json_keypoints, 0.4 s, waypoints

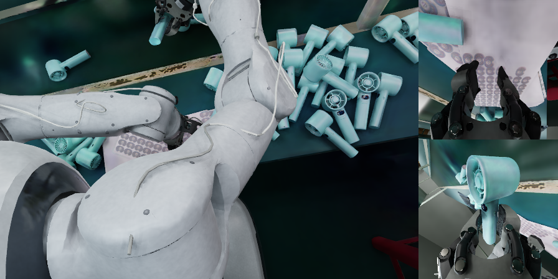R 516 -171 163, 10 71 -70, -41 -61 -68, 27. L 223 -159 39, 2 -1 -100, -89 45 -3, 29. Camera 12 -343 800, 24 14 -96, -15 -97 -18
{"right": {"points": [504.7, -255.8, 246.3, 525.9, -156.3, 178.5, 506.7, -184.9, 146.7]}, "left": {"points": [220.0, -157.4, 158.6, 200.8, -147.8, 38.0, 244.8, -169.8, 39.2]}}

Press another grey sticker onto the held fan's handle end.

{"right": {"points": [504.8, -255.6, 246.4, 522.4, -161.3, 172.8, 510.1, -179.7, 152.4]}, "left": {"points": [218.0, -157.9, 148.7, 198.7, -147.9, 28.0, 244.5, -168.9, 29.5]}}
